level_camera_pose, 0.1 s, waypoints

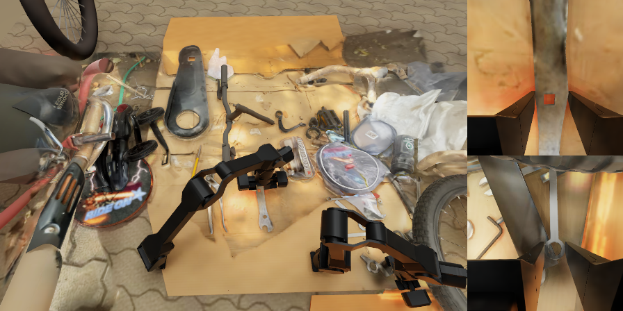R 545 860 100, 32 95 5, 15 0 -99, 18. L 121 889 404, -3 100 0, 99 3 11, 33. Camera 896, 2 85 53, 100 -2 0
R636715275532595505515500401018 L530722351497600500599503511033

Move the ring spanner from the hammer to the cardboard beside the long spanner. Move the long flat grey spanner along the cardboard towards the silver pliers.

R636714275532595505515500401000 L530721351498600501599502511000
